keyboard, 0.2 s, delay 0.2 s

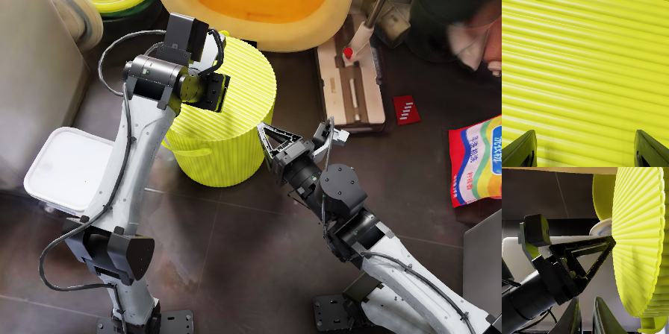R 26 706 392, -61 -3 79, -2 100 2, 11. L -84 729 498, 18 84 52, 95 -1 -32, 64. Camera 1032, 0 91 41, 100 0 0

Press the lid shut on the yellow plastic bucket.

R> x1 L> d3 r11 w8 i3 l1
